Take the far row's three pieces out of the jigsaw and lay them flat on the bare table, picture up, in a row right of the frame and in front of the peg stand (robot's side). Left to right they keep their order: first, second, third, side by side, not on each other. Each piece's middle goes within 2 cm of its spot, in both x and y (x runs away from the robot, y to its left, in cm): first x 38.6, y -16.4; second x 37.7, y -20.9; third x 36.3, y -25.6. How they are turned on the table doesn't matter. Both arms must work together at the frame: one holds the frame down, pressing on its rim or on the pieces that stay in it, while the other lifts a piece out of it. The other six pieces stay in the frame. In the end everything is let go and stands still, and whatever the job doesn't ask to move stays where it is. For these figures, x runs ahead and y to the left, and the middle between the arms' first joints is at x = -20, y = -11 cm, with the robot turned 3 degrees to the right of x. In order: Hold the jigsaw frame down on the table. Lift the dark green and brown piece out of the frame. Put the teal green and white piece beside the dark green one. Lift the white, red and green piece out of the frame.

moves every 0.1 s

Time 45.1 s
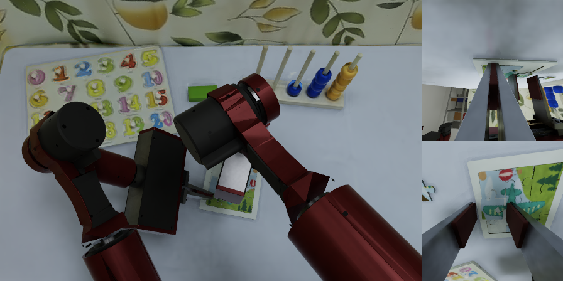C570 R514664293500600501472501404039e550564229 L502663280571570494510498600000e492625220

hold
hold
R500501500
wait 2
R500500500500500500495
R500500500500500500495
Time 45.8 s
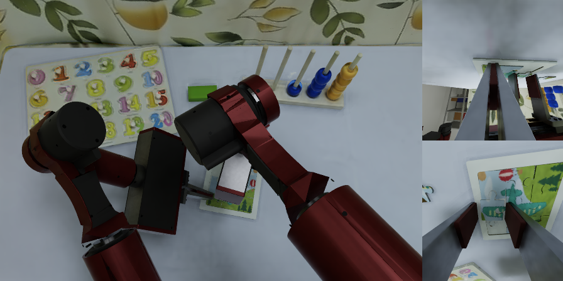C570 R514664293500600500472500404035e550564229 L502663280571570494510498600000e492625220

R500501500500500500490
R500500500500500500490
R500500500500500500490
R500500500500500500490
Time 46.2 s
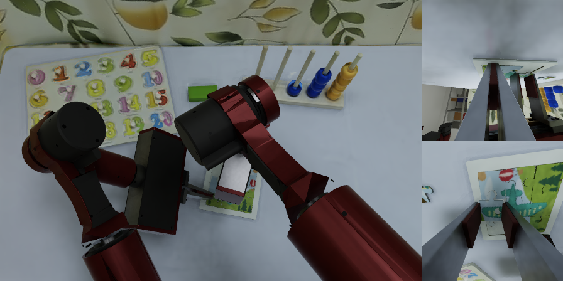C570 R514665293500600501472501404026e550564229 L502663280571570494510498600000e492625220

R500500500500500500490
R500500500500500500495
R500500500500500500495
R500499501500500500495
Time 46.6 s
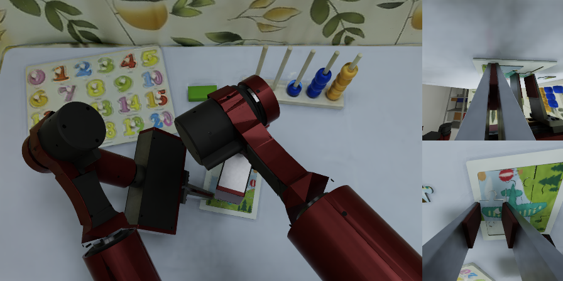C570 R514664293500600501472501404026e550564229 L502663280571570494510498600000e492625220

R500499501500500500505
R501498501
R500497501
R498495500
R497493501
R497492501
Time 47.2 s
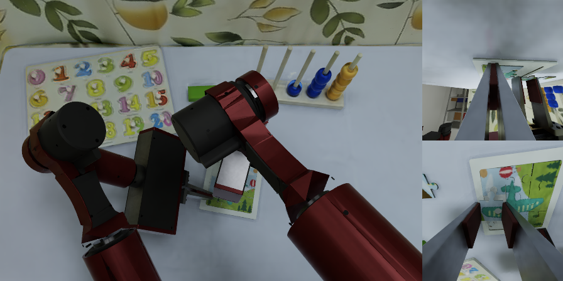C570 R513662294500600501472501404026e550564229 L502663280571570494510498600000e492625220

R497492501
R498495501
hold
hold
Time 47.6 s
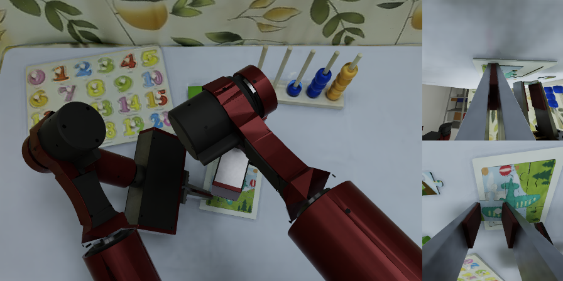C570 R513660294500600501472501404026e551563230 L502663280571570494510498600000e492625220

hold
R516502512500499500500e506500507
R551505536501496500500e521498523
R578508551502495499500e532497532
R567506539501497499500e528498526
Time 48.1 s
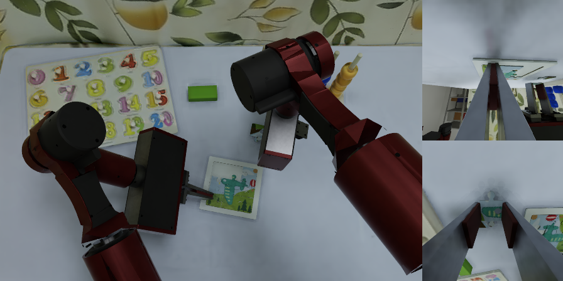C570 R535663310501600502478503403026e558563238 L502663280571570494510498600000e492625220

R531502517e513499512
R505501503
hold
hold
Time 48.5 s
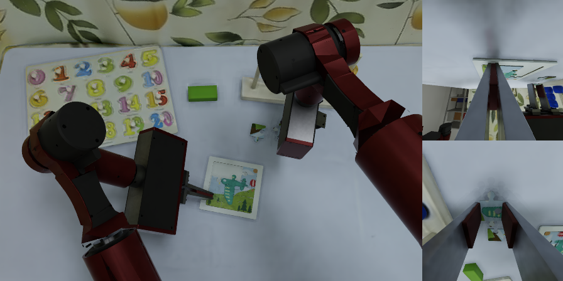C570 R540663313501600502478503402026e561563241 L502663280571570494510498600000e492625220

hold
R500503500
R500506500
R500504500
R500502500
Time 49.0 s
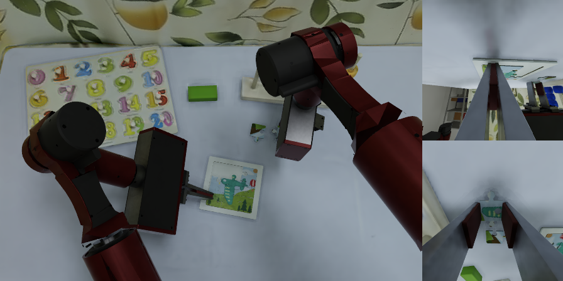C570 R539664312501600502478502402026e561563241 L502663280571570494510498600000e492625220

R500503500
R500503500
R500502500
R500502500500500500514
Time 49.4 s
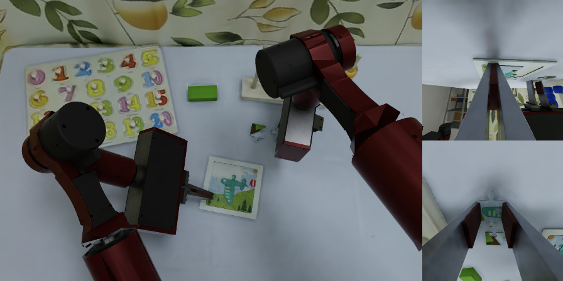C570 R539665312501600502478502402031e561564241 L502663280571570494510498600000e492625220

R500501500500500500511
hold
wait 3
R500497500
R500495500
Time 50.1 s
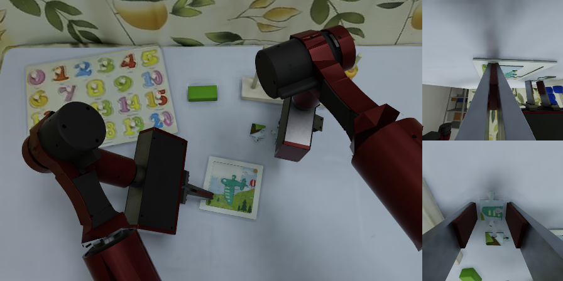C570 R539665312501600502478502402038e561564241 L502663280571570494510498600000e492625220

R500493501
R500492500
R500491500
R500490500
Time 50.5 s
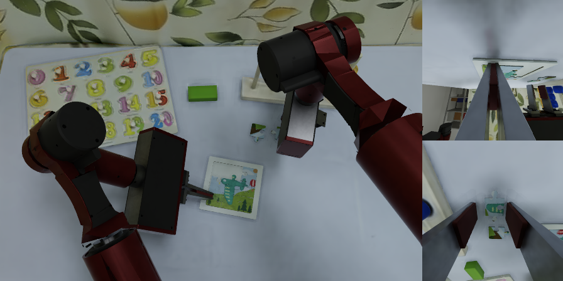C570 R539662313501600503478503403038e561562241 L502663280571570494510498600000e492625220

R500494500
hold
hold
hold
R497500493500499501500e495495495
